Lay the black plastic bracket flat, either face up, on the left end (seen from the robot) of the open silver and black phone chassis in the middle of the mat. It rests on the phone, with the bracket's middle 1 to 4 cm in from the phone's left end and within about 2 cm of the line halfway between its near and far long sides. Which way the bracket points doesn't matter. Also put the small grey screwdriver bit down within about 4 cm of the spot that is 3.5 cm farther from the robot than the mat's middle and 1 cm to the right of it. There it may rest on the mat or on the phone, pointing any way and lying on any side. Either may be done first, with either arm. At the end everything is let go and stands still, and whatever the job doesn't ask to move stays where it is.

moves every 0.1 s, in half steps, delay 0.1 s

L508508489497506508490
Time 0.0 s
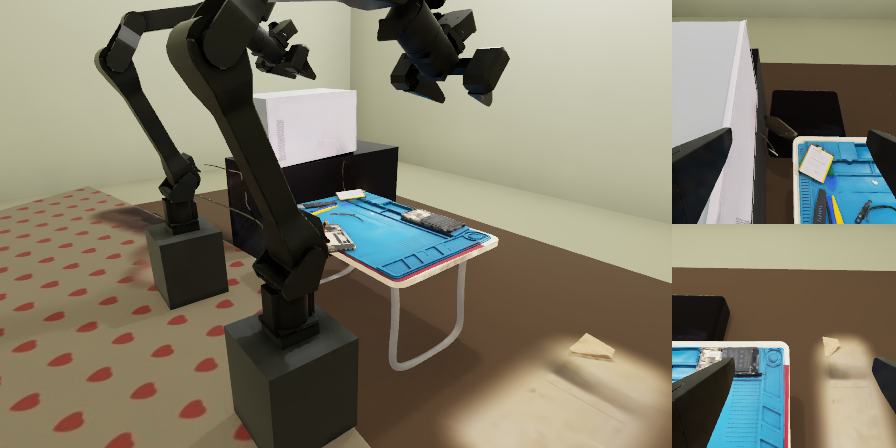C522 R557516424563561547561499421086 L484507525566554552561501421087

L517516475496512517491
L529532459493518527491
L531544451492522533493
L538572441490524535487
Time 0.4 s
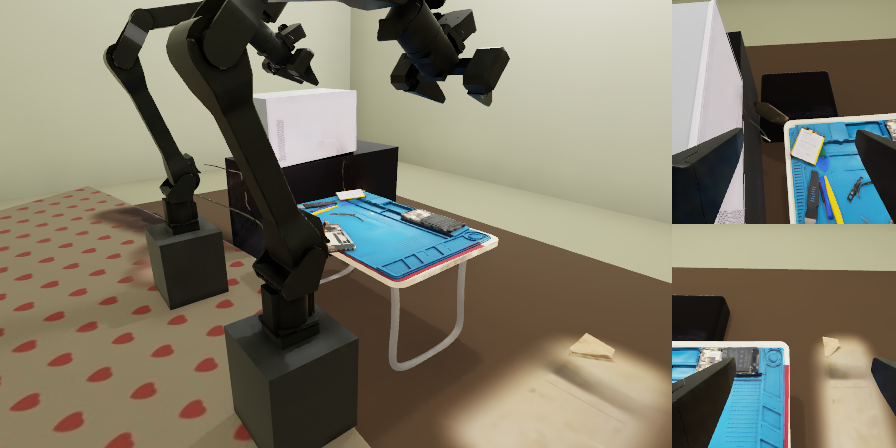C522 R557516424563561547561499421086 L488512519563565543553505415067

L542588436490526535500
L539602437492526536485
L534608444491524538500
L531612448490524535484
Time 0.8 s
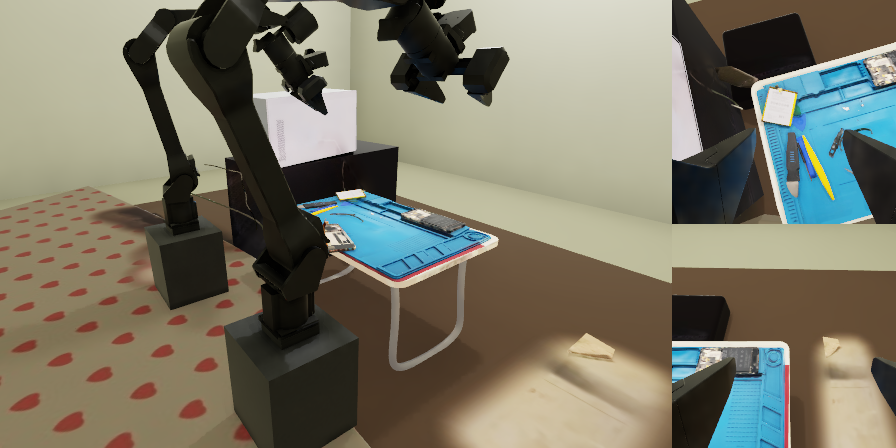C522 R557516424563561547561499421086 L496530506551581528535510407049

L529614452490524535500
L524616458490524535485
L522618462490524535500
L516616470490526535484
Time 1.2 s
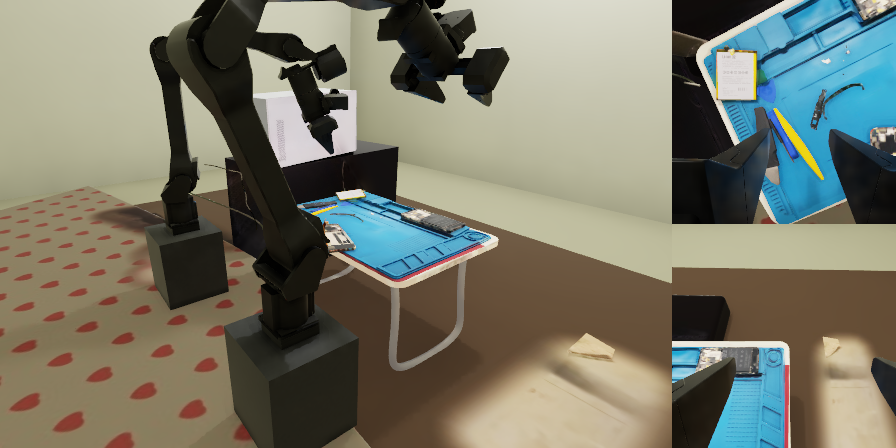C522 R557516424563561547561499421086 L500550497535592516519510402038

L512610476490526535500
L506592485490526535492
L502576490490524535506
L502550494492520529500
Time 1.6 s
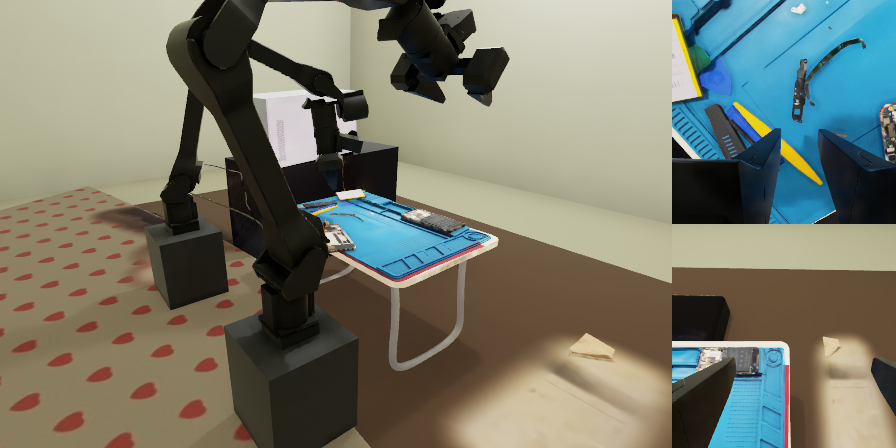C522 R557516424563561547561499421086 L502574492511599504497504400020

L501534498493518524500
L500514500496510512500
hold
hold
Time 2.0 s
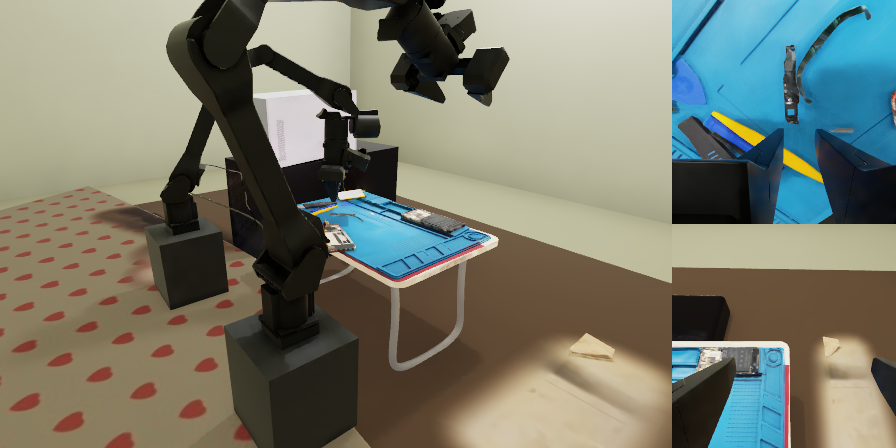C522 R557516424563561547561499421086 L502580491497600499486499401020

hold
hold
L498508503500498500500
L494518505
L495530504500494500500
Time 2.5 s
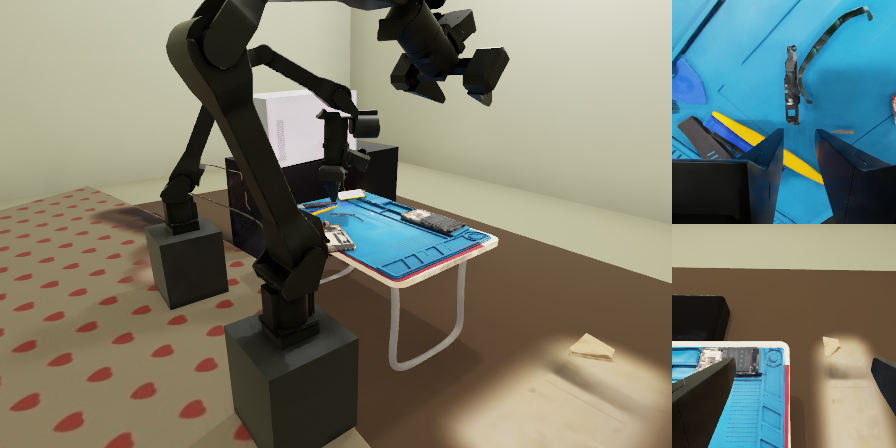C522 R557516424563561547561499421086 L501581492497600499487499401020

L499536502500492500500
L499536502502494501500
L500534500502496501500
L500526500
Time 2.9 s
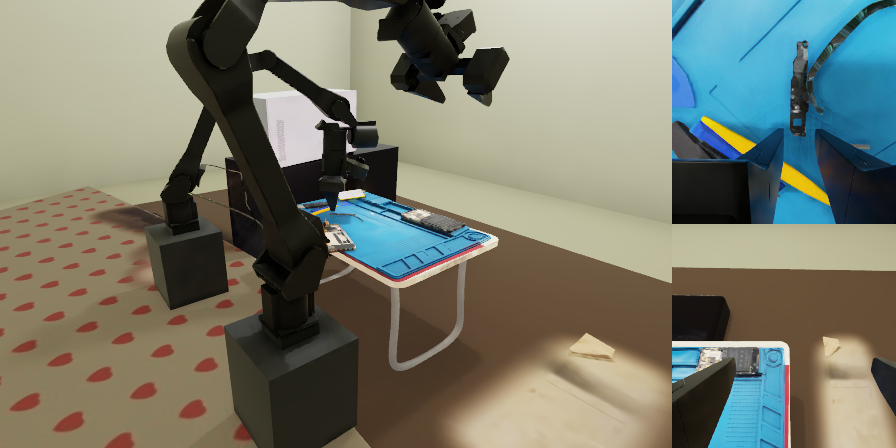C522 R557516424563561547561499421086 L501588492497600499491499400020

L500520500
L499512502
L500508500
L498508499499500502481
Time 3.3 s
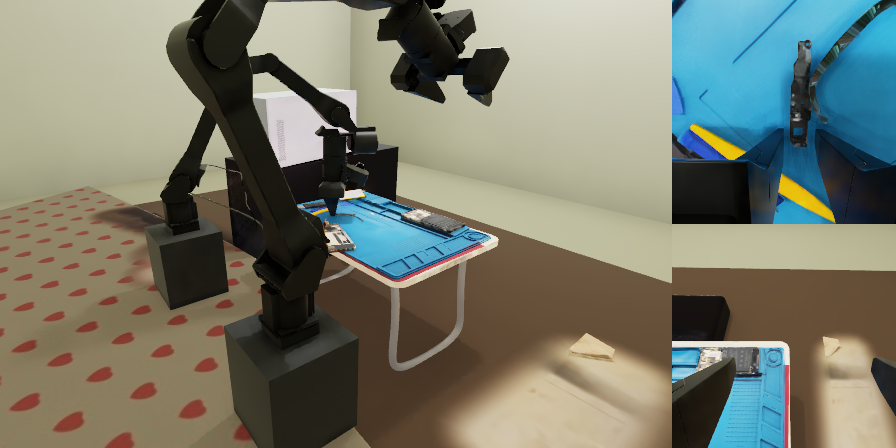C522 R557516424563561547561499421086 L501590492498600499492499400020

L498506499499500502481
L498504499499500502492
L500504497499500502493
L498506496499500502493
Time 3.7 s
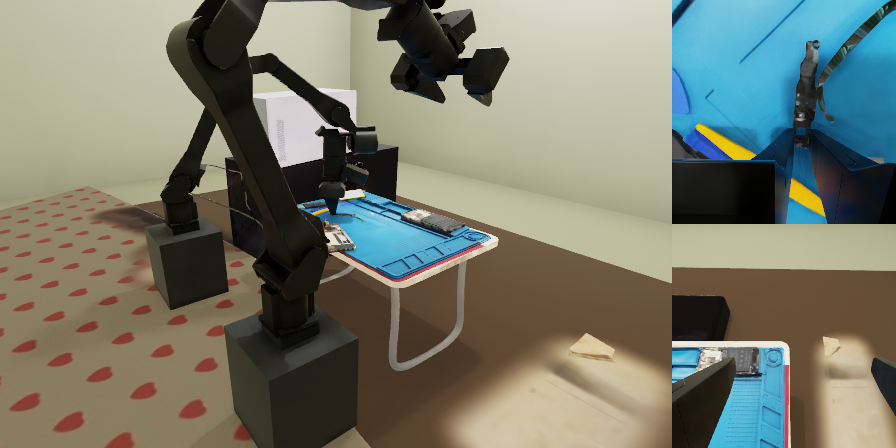C522 R557516424563561547561499421086 L501591493498600500493500400008

L498506499
L498496499
L500484497
L498472496
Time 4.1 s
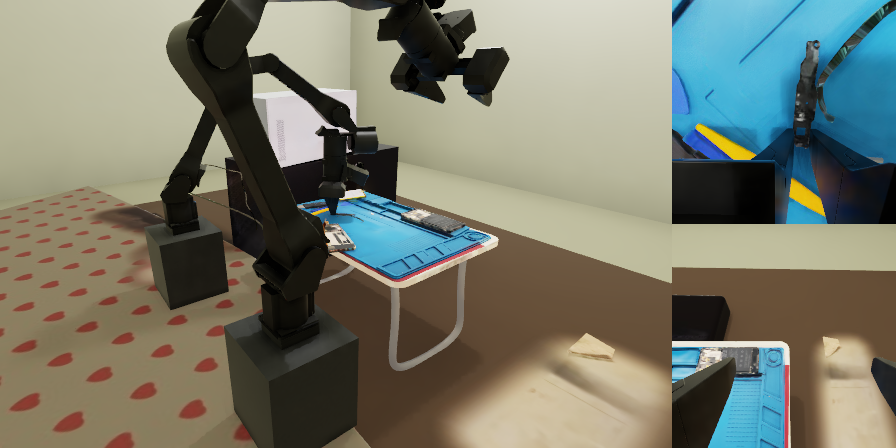C522 R557516424563561547561499421086 L501590493497600500493499400008

L500464500
L502464501
L501470498
L501482498
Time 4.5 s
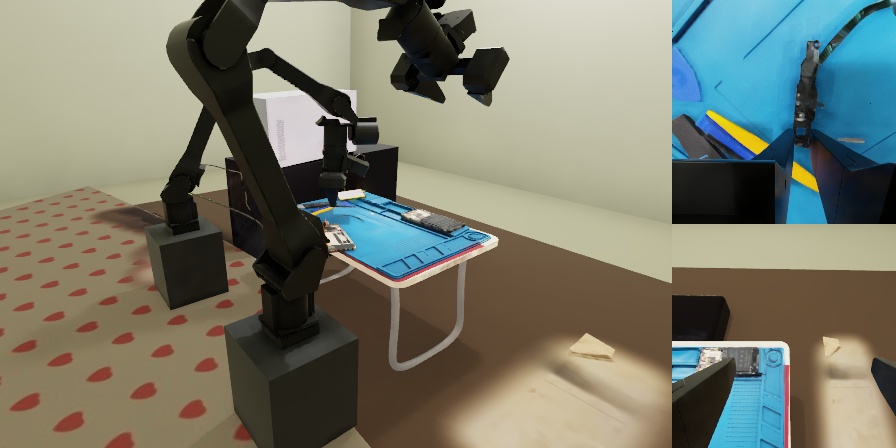C522 R557516424563561547561499421086 L501584492497600499492499400008

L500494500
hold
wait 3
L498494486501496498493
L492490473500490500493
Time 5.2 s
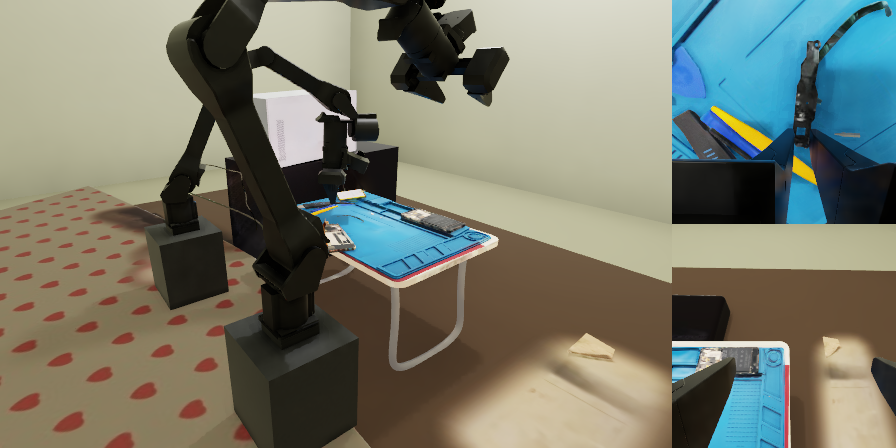C522 R557516424563561547561499421086 L501583492497600499493499400008

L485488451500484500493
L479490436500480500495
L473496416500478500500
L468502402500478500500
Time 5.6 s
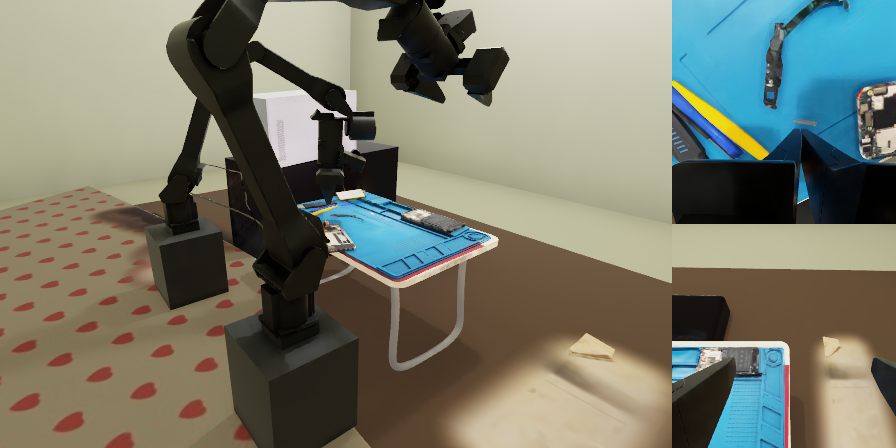C522 R557516424563561547561499421086 L497580482497600500504500400000

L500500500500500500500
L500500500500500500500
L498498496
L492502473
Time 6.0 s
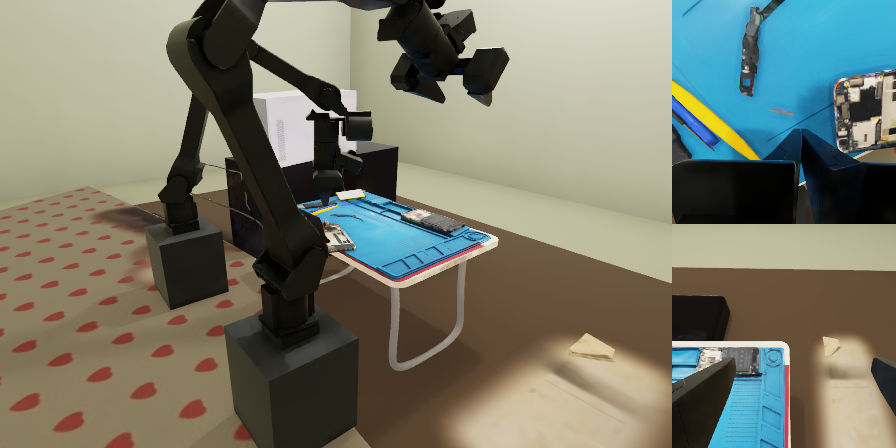C522 R557516424563561547561499421086 L496580476497600500509500400000

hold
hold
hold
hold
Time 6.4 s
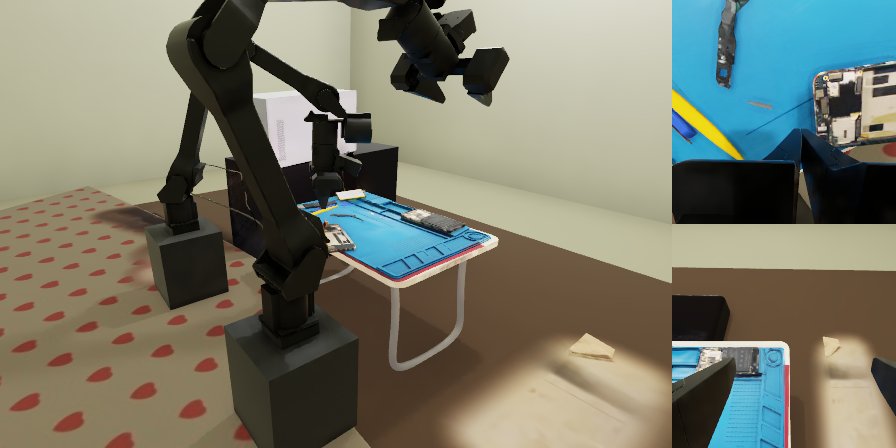C522 R557516424563561547561499421086 L495580474497600499510500401000

hold
L503498509500504500514
L508494520500508500510
L518492537500512500519
L525492549500516500500
L527496553500516500507
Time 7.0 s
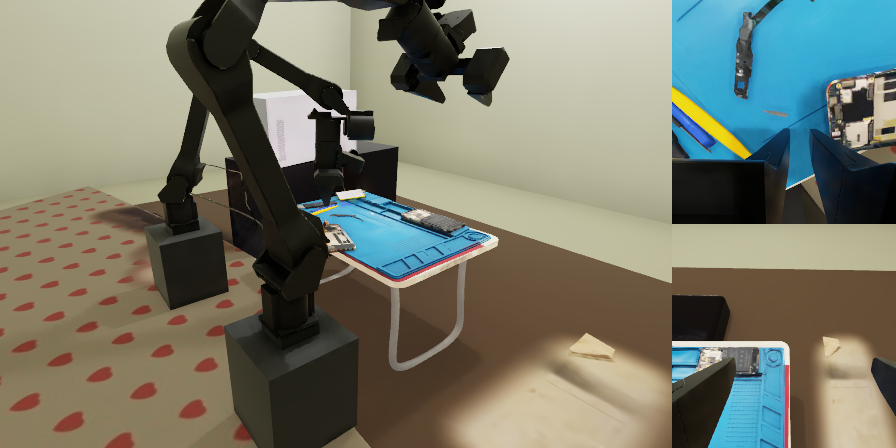C522 R557516424563561547561499421086 L498579479497600499504499400018

L526502550500516500500
L518508537500514500500
L513508526500512500500
L506506512
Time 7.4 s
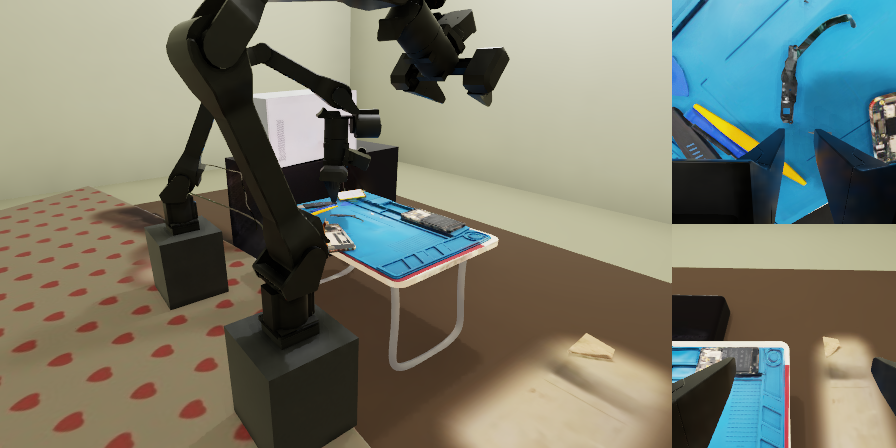C522 R557516424563561547561499421086 L502580488497600499494499400019

L504502505
hold
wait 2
L497508500
L493518503
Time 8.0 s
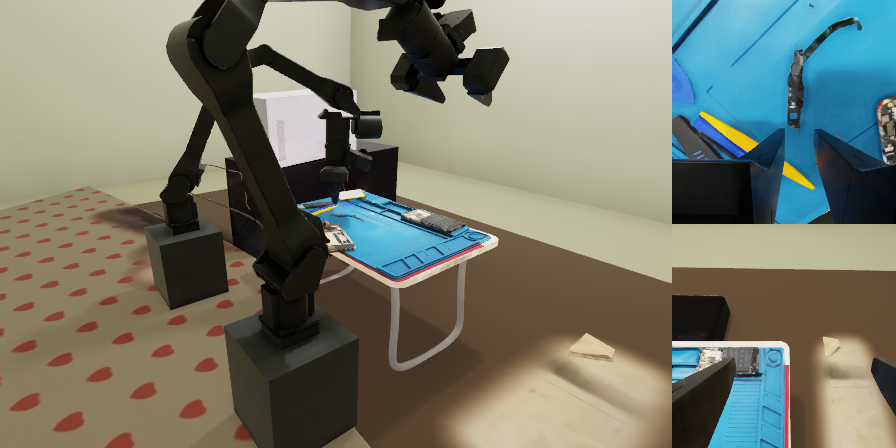C522 R557516424563561547561499421086 L502581489497600499492499400019

L493530503
L496534502
L497534500500502500500
L500532500
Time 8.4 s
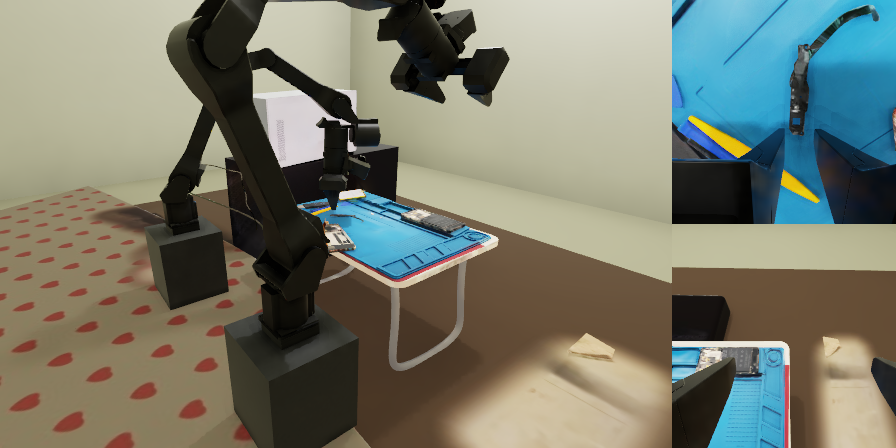C522 R557516424563561547561499421086 L501586489497600499492499400019

L500526500
L500522500
L498514499
L497508500
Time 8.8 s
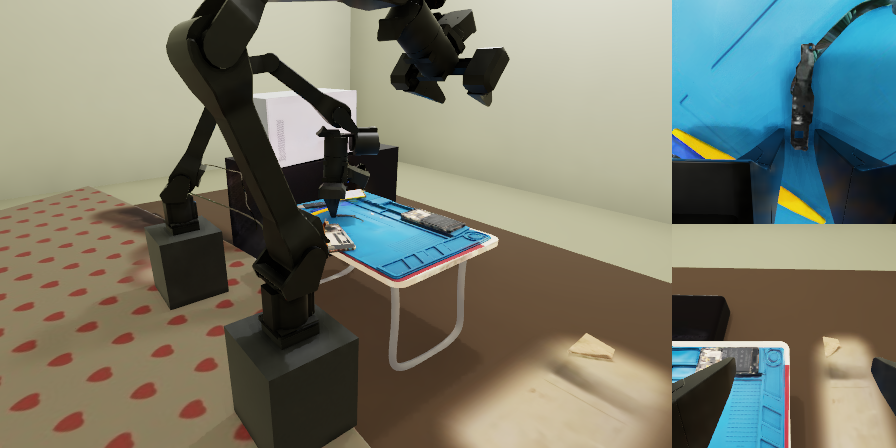C522 R557516424563561547561499421086 L501590489497600499491499400019

L498506499500500500482
L498504499500500500482
L498506499499500502492
L497506498499502502493
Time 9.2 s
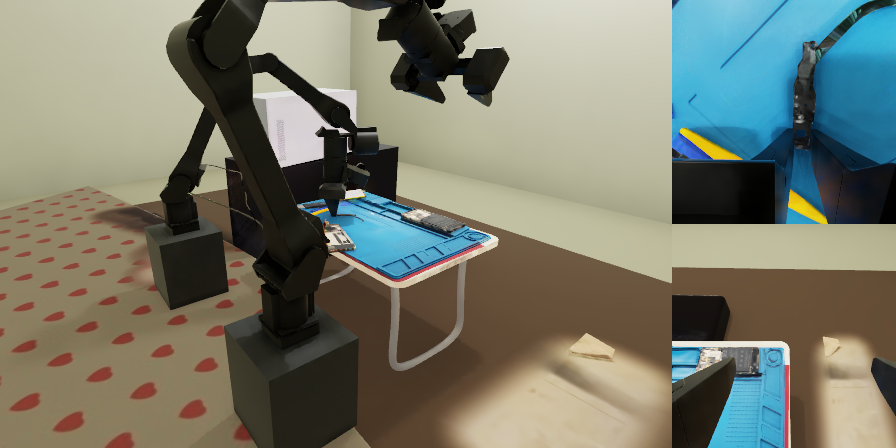C522 R557516424563561547561499421086 L501591490498600500492500400008

L497506498499502502493
L498506496
L498496496
L498486496
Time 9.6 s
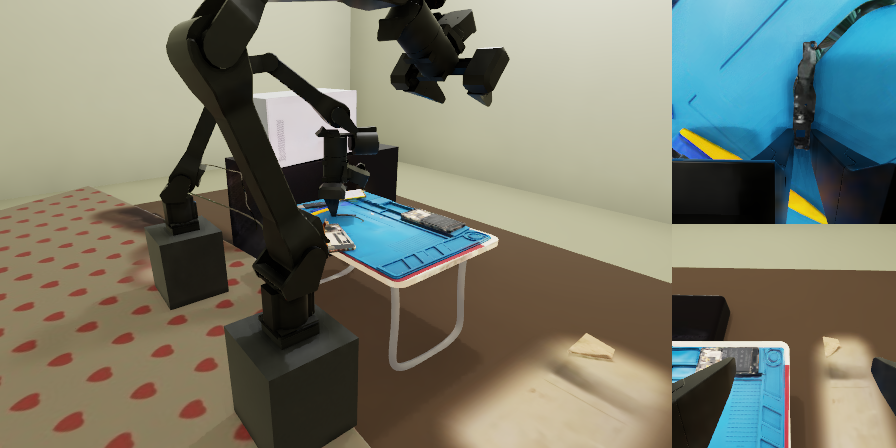C522 R557516424563561547561499421086 L501591490498600500491500400008

L498474496
L500462500
L502464501
L501470498
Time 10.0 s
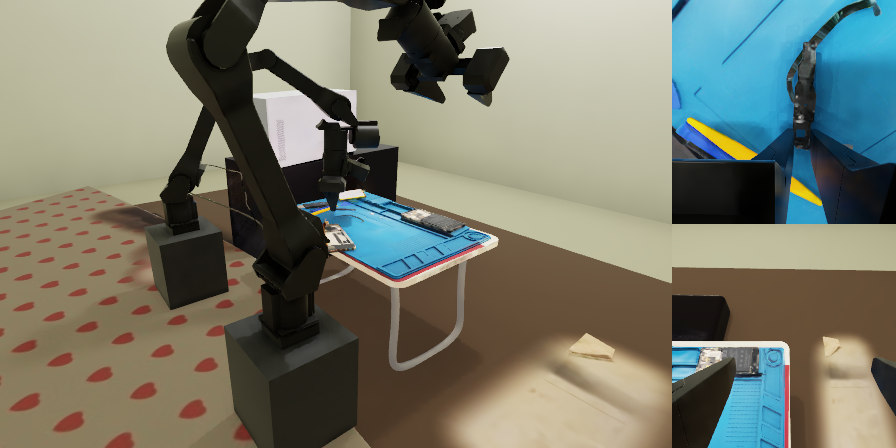C522 R557516424563561547561499421086 L501586489497600499491499400008

L500482500
L500492500
hold
hold
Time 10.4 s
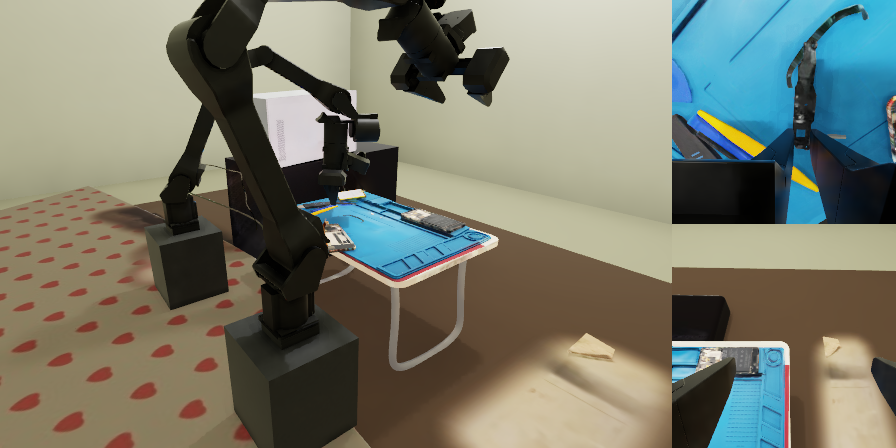C522 R557516424563561547561499421086 L501582489497600499491499400008

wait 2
L495498487500494500493
L491492474500488500493
L483490454500482500493
L480488442500478500493
L470498423500476500493
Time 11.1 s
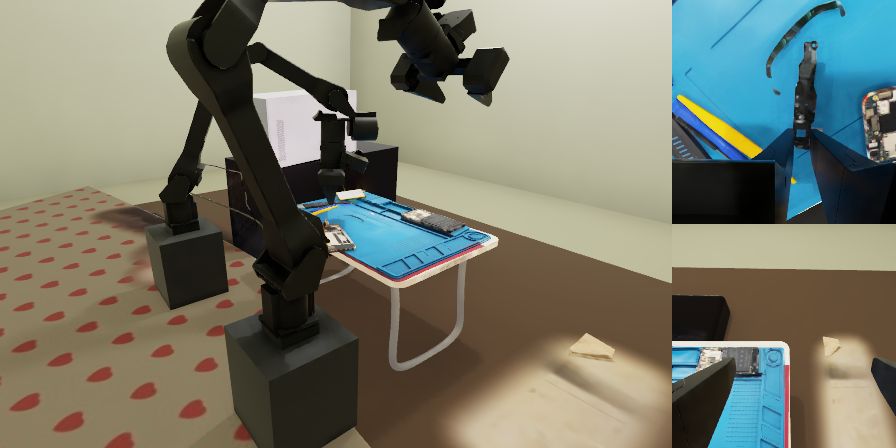C522 R557516424563561547561499421086 L499581483497600500499500400008

L467504411500476500493
L469518418500478500493
L476528432500478500493
L484536460500478500493
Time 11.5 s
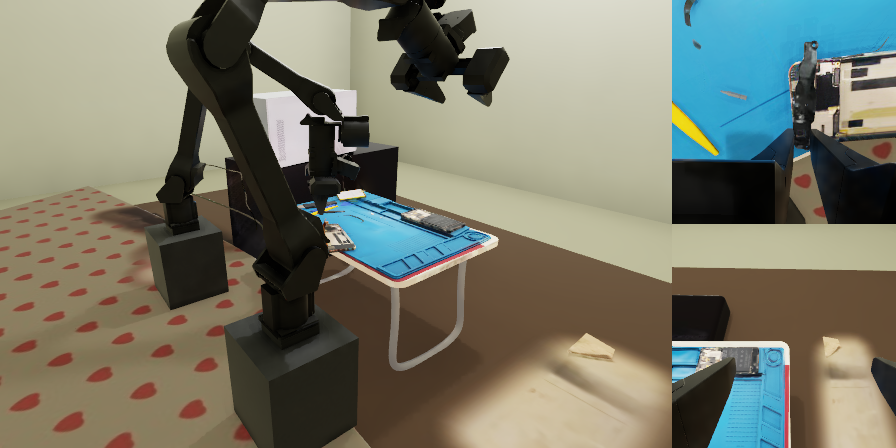C522 R557516424563561547561499421086 L493582467497600500515501401008

L490538476500482500493
L496526492500488500493
L498516496
L500506500500500500514
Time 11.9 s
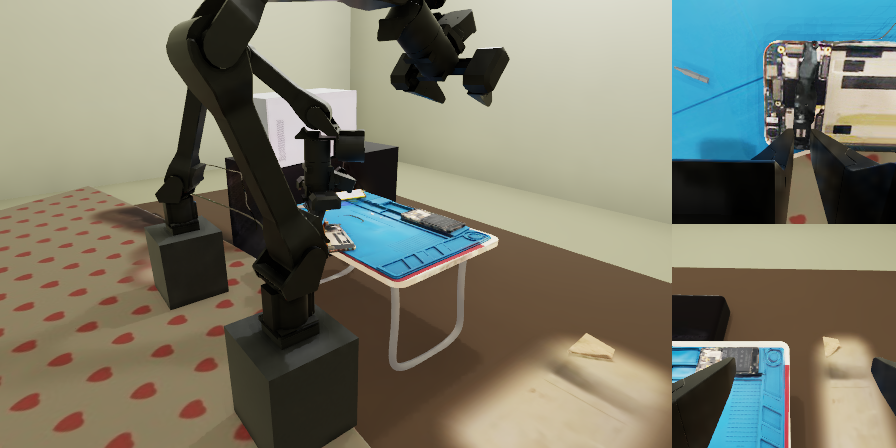C522 R557516424563561547561499421086 L492588463497600500526501403008

L500504500500500500509
L500502500500500500508
L498502499500500500494
L498502499500500500506
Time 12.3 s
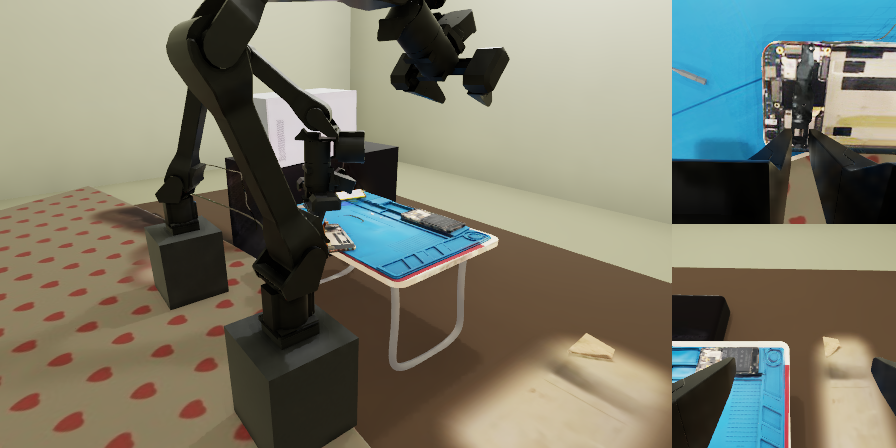C522 R557516424563561547561499421086 L492589463498600500526501403014

hold
hold
hold
hold
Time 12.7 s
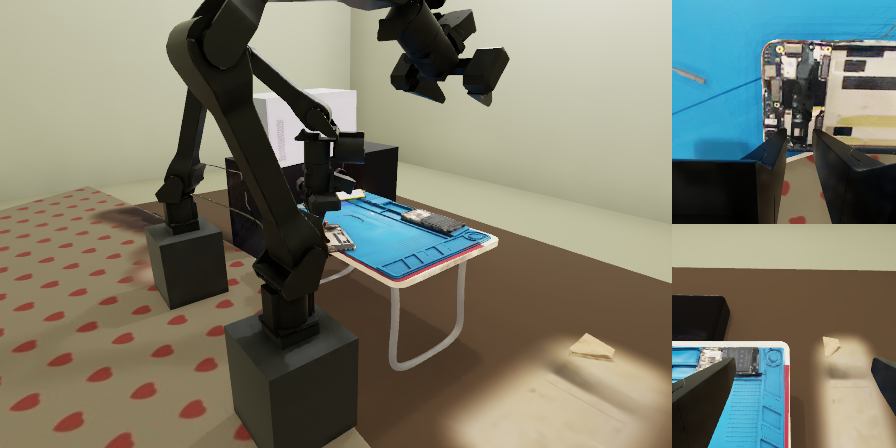C522 R557516424563561547561499421086 L492589463498600500526501403016

L499494502500498503500
L499488502
L502474504500470500500
L503464507501444498500
L507458525501430498500
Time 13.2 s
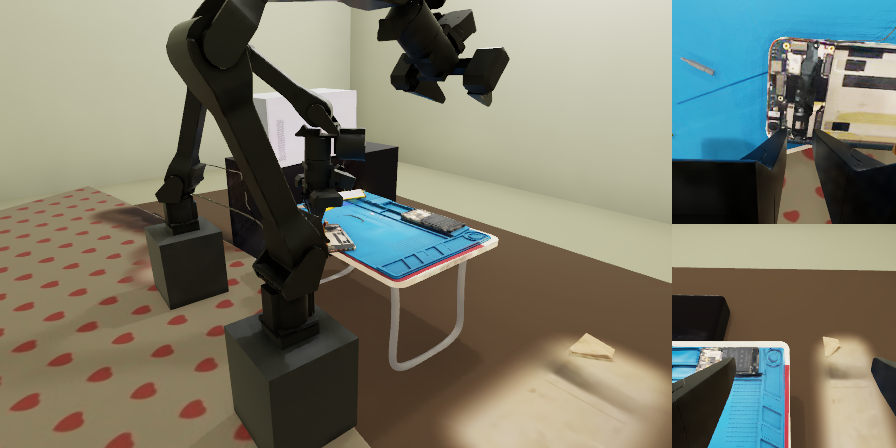C522 R557516424563561547561499421086 L491586463496600500537501407016

L509458540500430500500
L513474555498432499500
L515490562500432500500
L513506555500432500500
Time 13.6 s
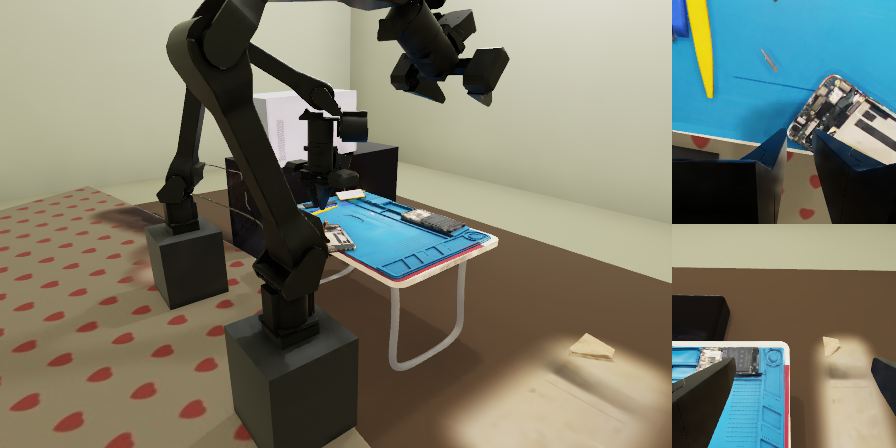C522 R557516424563561547561499421086 L493579470497600500572502431016

L511512544500430500500
L507514529500442500500
L505510521500454500500
L503504509500476500500
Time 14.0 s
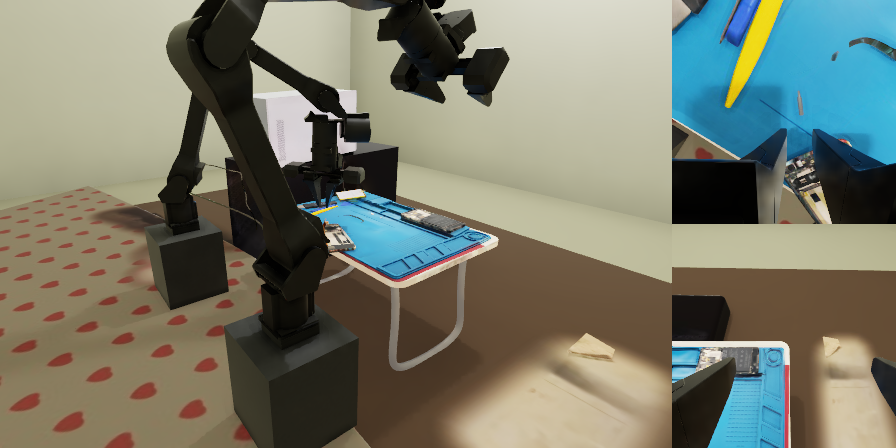C522 R557516424563561547561499421086 L495581480496600499597503474016

L500500503500492500500
hold
hold
hold
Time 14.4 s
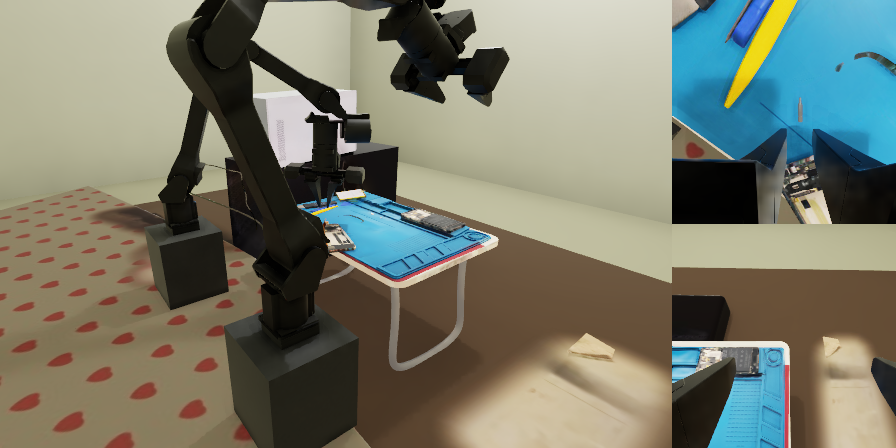C522 R557516424563561547561499421086 L495582481496600499598503481016

L504508501500498500500
L507516500500496500500
L506526502500492500500
L503532502500492500500
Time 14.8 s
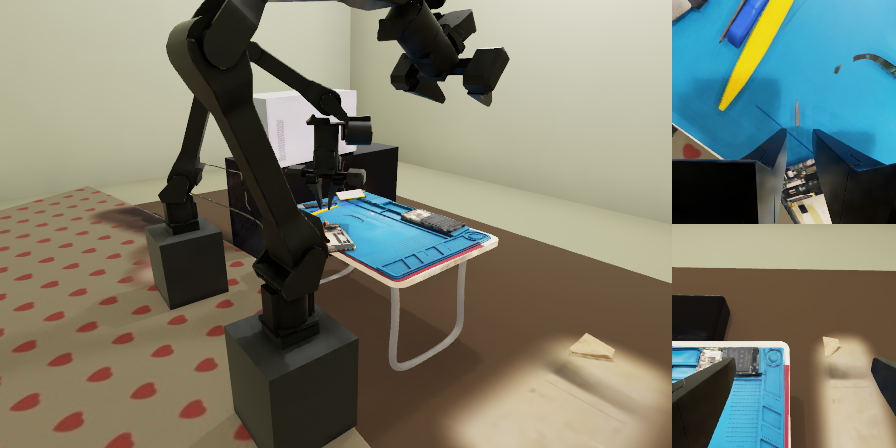C522 R557516424563561547561499421086 L496583481497600499598503482016

L500532500500492500500
L500528500500494500500
L498522499
L498518499
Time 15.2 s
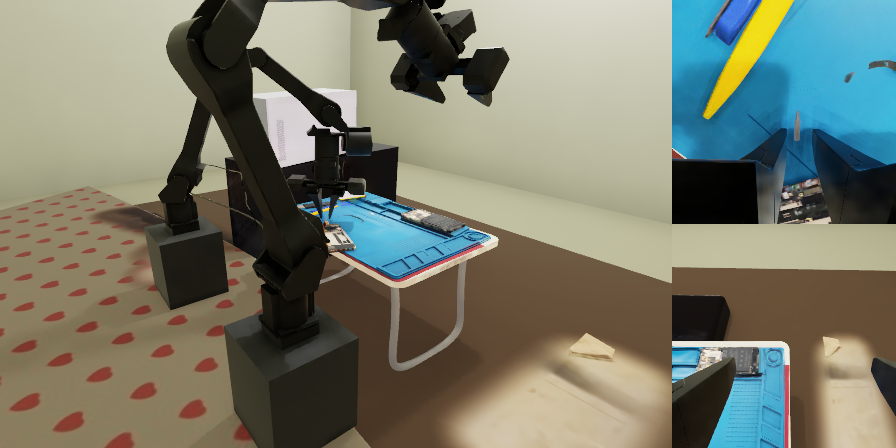C522 R557516424563561547561499421086 L496589481497600499599503487016

L500512500
L502506501
L500506500500500500484
L500506500500500500484
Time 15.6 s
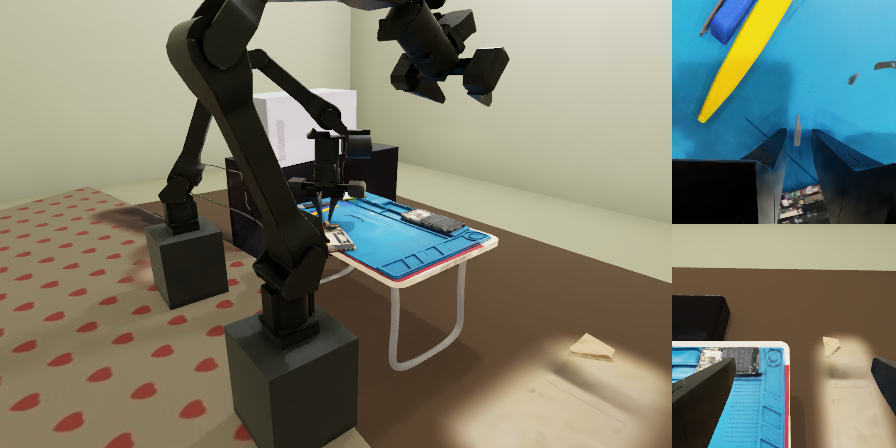C522 R557516424563561547561499421086 L497590481498600499599502487010

L494506501
L493504500
L493504500
L496506499
L496496499
L493486500
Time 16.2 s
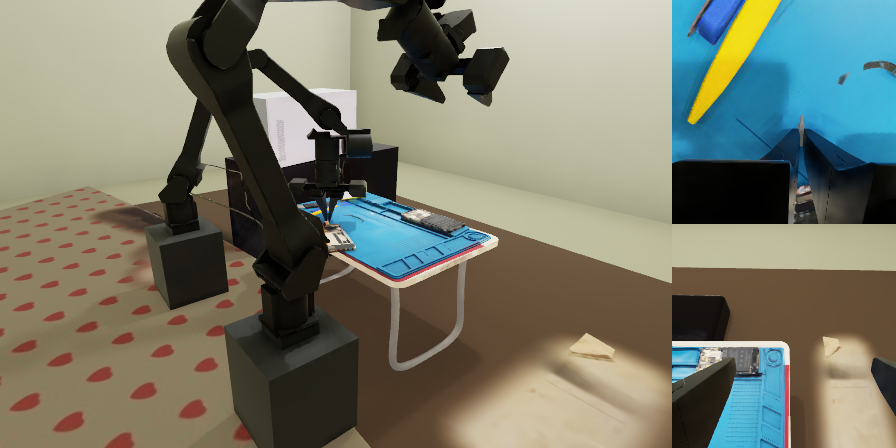C522 R557516424563561547561499421086 L497591480499600499599501487002

L496472502
L500462500
L503464500
L500470500
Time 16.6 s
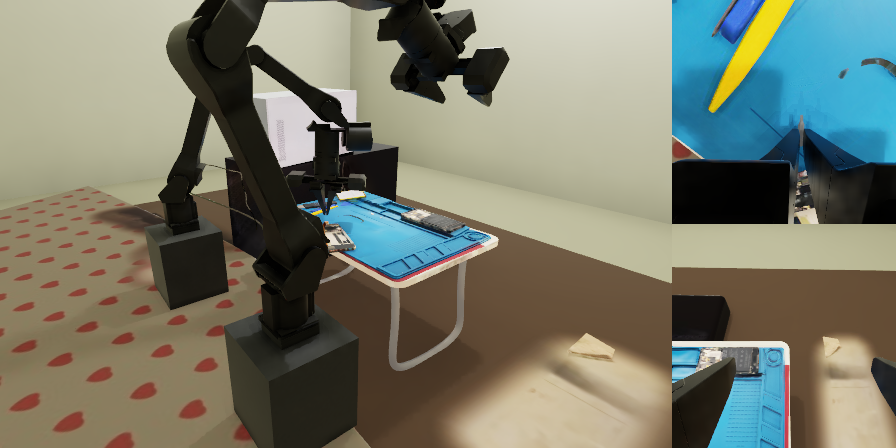C522 R557516424563561547561499421086 L496585480497600499599503487002

L500482500
L502492501
hold
hold
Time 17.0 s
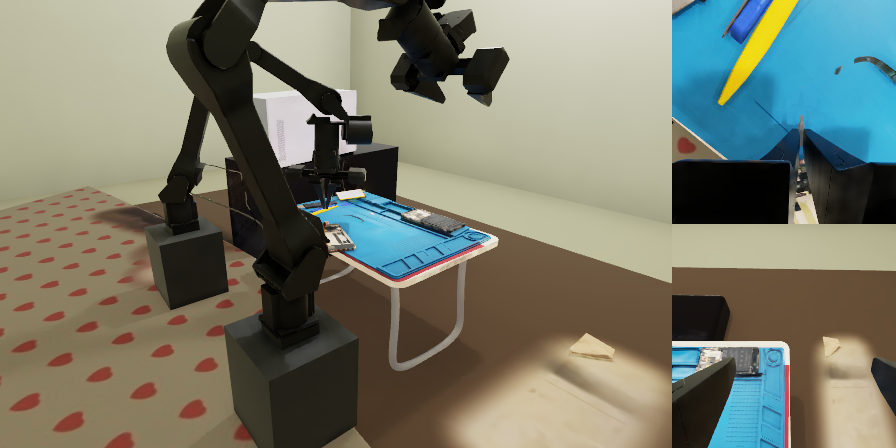C522 R557516424563561547561499421086 L496582480497600499599503487002

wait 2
L513498499501508498499
L526494498501516498499
L546490498501526498499
L556488497501532498499
L574490495502534497499
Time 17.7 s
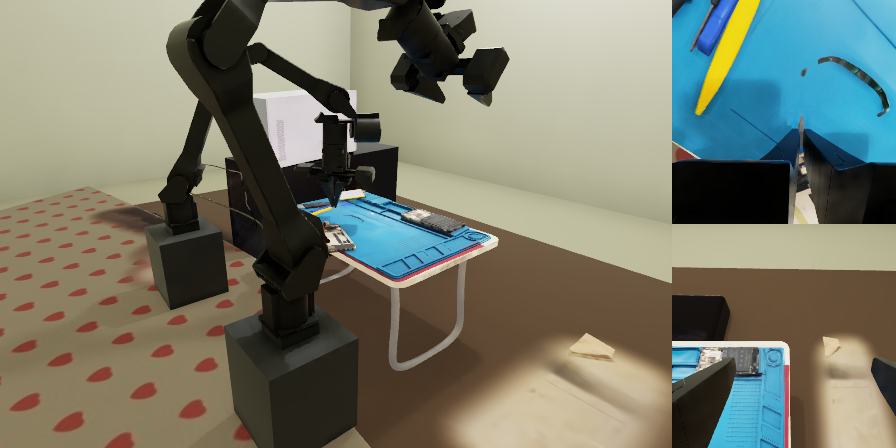C522 R557516424563561547561499421086 L503581480498600500597502475002

L588492496502534497499
L597500494500534497499
L598508495500532497499
L584520495501532496499
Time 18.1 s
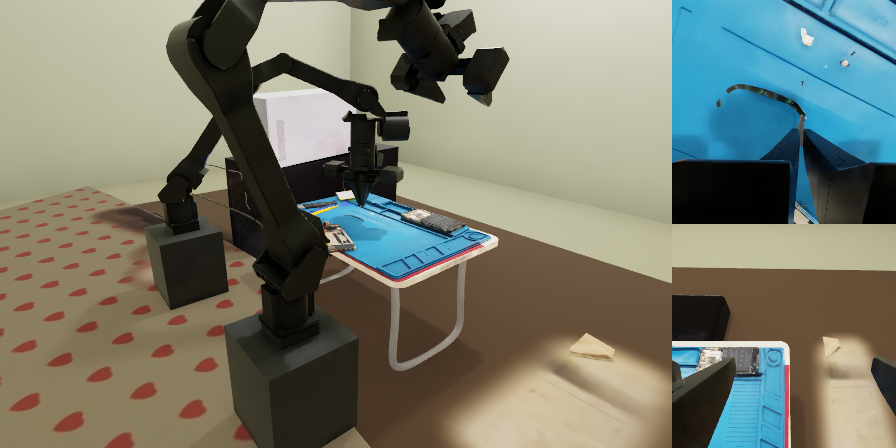C522 R557516424563561547561499421086 L520581480500600500588500453002

L567530495502534497499
L541536497501528498499
L523536499500522500499
L508526499500512500499
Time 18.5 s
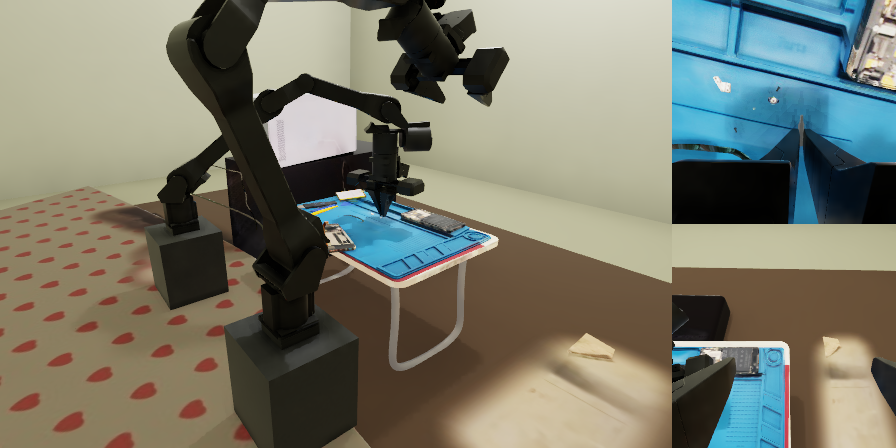C522 R557516424563561547561499421086 L532588479501600500576499435002

L503514500
L501506498500500500514
L500502500500500500513
L500500500500500500512
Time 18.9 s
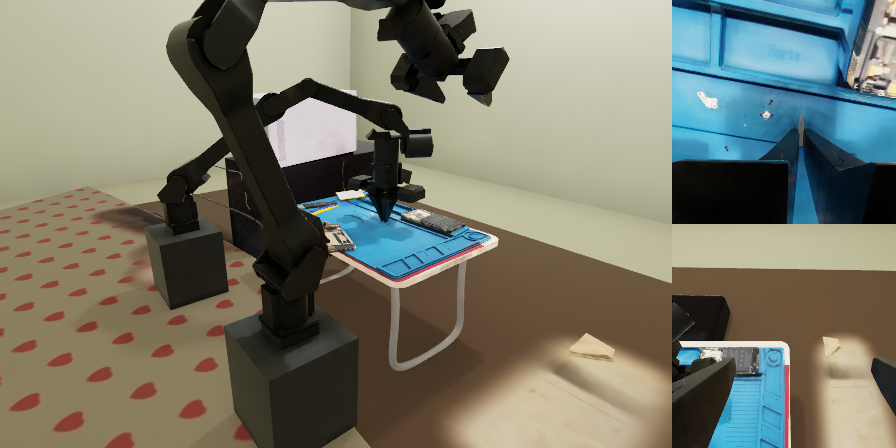C522 R557516424563561547561499421086 L532590479501600500574499433011

hold
hold
hold
hold
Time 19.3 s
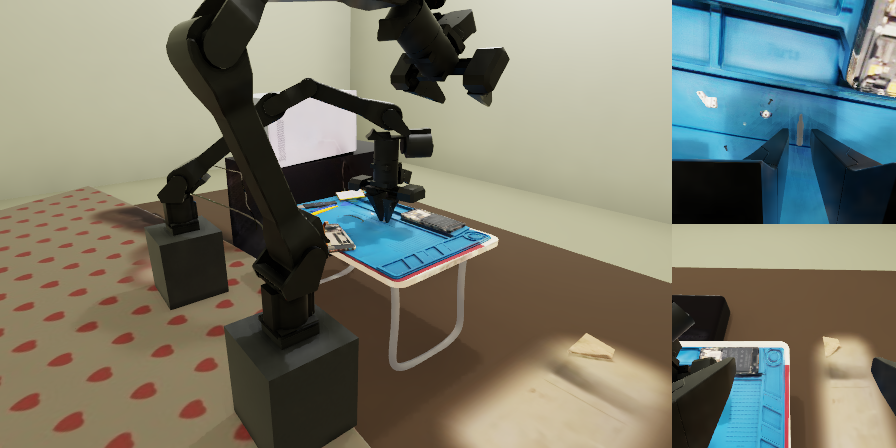C522 R557516424563561547561499421086 L532590479501600500574499433014

hold
L500492500
L500484500
L497464505502500497500
L494452508505500496500
L482436522509500494500
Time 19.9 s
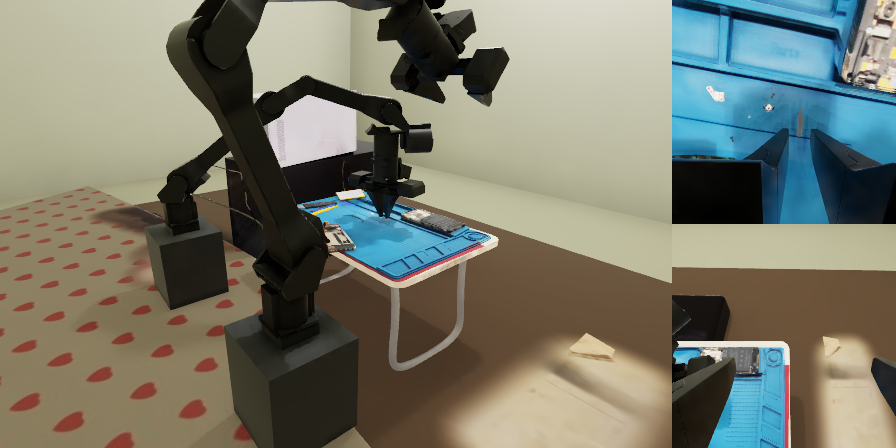C522 R557516424563561547561499421086 L532586479502600501574499433014

L471426531513500492500
L456432545513500492507
L452438552514500490507
L452454547513500492509
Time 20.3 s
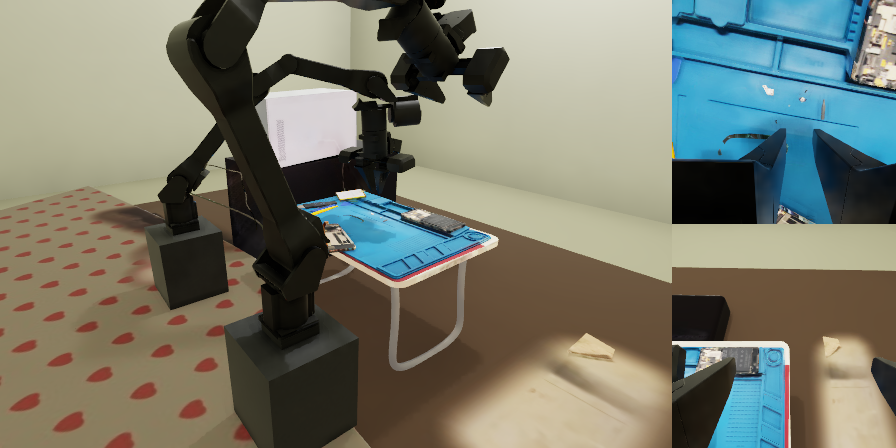C522 R557516424563561547561499421086 L526572486508599509574500432020

L457466541513500492500
L468478529510500492508
L476486520509498494500
L489492509505500496500
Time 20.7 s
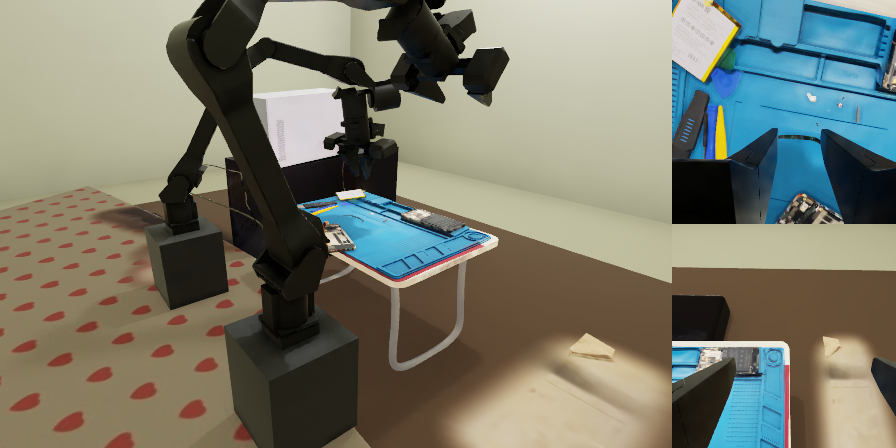C522 R557516424563561547561499421086 L519566493513598516574501433029

L496496502
hold
hold
hold
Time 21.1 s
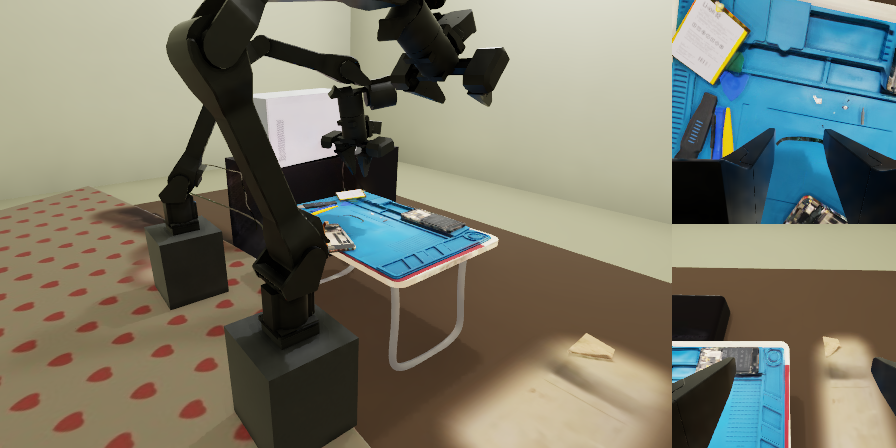C522 R557516424563561547561499421086 L518565494514597518574502433031

hold
hold
hold
hold
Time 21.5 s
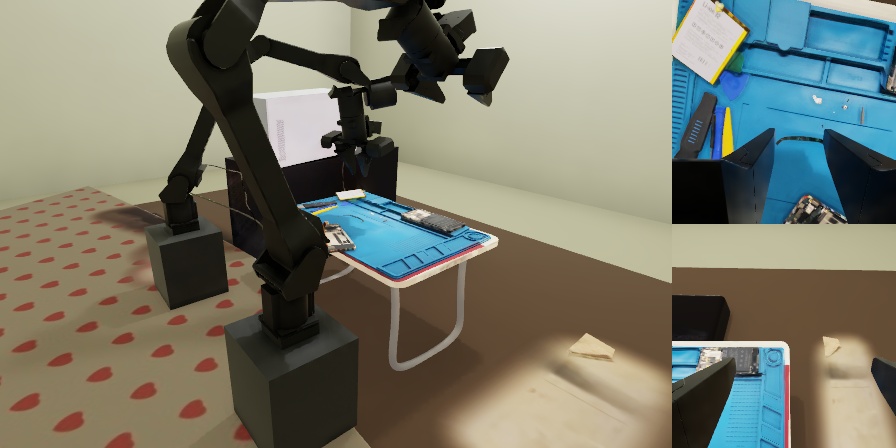C522 R557516424563561547561499421086 L518565494514597518574502432031

hold
hold
hold
hold
